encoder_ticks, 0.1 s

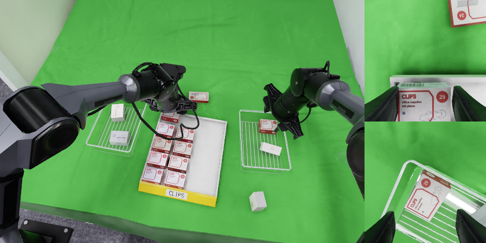R joints 9 118 -81 -2 47 68, 430 -250 71, 18 2 -98, -84 -51 -17, 58. L joints -32 127 -91 12 41 -40, 433 57 60, 34 -4 -94, -6 -100 2, 50. Camera 12 -38 689, 51 8 -85, 15 -99 0
2146,3396,1126,2025,2585,2821,58,1684,3494,1013,2189,2514,1598,50

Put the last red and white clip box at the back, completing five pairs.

2159,3383,1141,1992,2572,2438,57,1687,3501,1030,2189,2496,1597,40
